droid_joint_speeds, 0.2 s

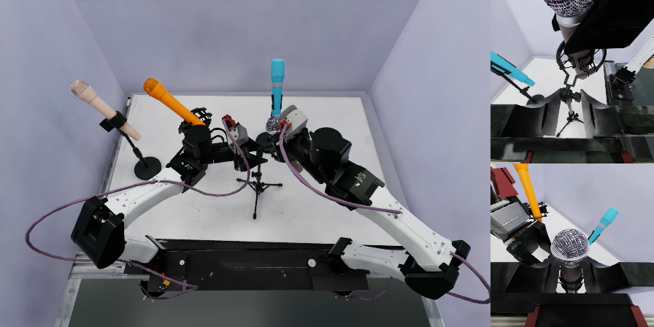R joints 48 61 72 -20 15 -14, 271 -79 396, 82 55 -15, 57 -77 28, 40. L joints -38 79 55 24 42 1, 263 -43 302, 18 -98 -2, -98 -18 -1, 36. Camera -156 9 966, 50 0 -87, 0 -100 0

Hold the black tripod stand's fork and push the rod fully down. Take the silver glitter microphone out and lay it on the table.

[0.03, 0.10, 0.08, -0.18, 0.08, -0.13, 1.00, 0.01, 0.04, 0.04, -0.02, 0.06, 0.05, 1.00]
